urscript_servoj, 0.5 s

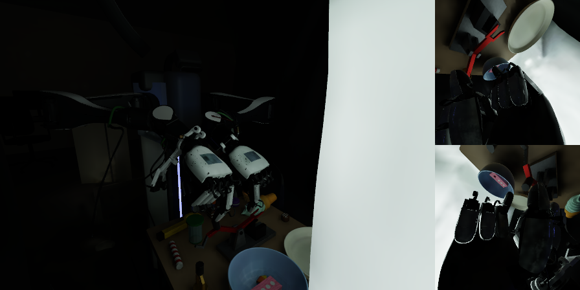R joints -4 -58 50 -54 -41 -6, 466 -132 150, -3 57 -82, -100 -6 0, 37, tips 49 101 62, 50 40 68, 27 74 -2, 39 71 -18, 48 69 -36. L joints 7 -98 63 68 86 -36, 458 -35 127, 21 -47 -86, 92 38 1, 45, tips 32 -115 65, 36 -37 73, 25 -74 9, 40 -72 -4, 57 -69 -15. Camera 821 -345 411, -81 53 -25, 55 84 0
servoj([-0.0709, -1.0108, 0.8666, -0.9419, -0.7238, -0.1106]) # right
rq_move(157) # right
set_thumb([0.049, 0.101, 0.062]) # right
set_index([0.050, 0.040, 0.068]) # right
set_middle([0.027, 0.074, -0.002]) # right
set_ring([0.039, 0.071, -0.018]) # right
set_little([0.048, 0.069, -0.036]) # right
servoj([0.1150, -1.7044, 1.0943, 1.1882, 1.4928, -0.6198]) # left
rq_move(140) # left
set_thumb([0.032, -0.115, 0.065]) # left
set_index([0.036, -0.037, 0.073]) # left
set_middle([0.025, -0.074, 0.009]) # left
set_ring([0.040, -0.072, -0.004]) # left
set_little([0.057, -0.069, -0.015]) # left

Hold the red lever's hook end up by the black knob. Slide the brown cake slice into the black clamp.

servoj([-0.0734, -1.0483, 0.8831, -0.9477, -0.7340, -0.1007]) # right
rq_move(143) # right
servoj([0.1519, -1.5263, 0.7888, 1.2163, 1.4943, -0.5932]) # left
rq_move(124) # left
set_thumb([0.032, -0.114, 0.065]) # left
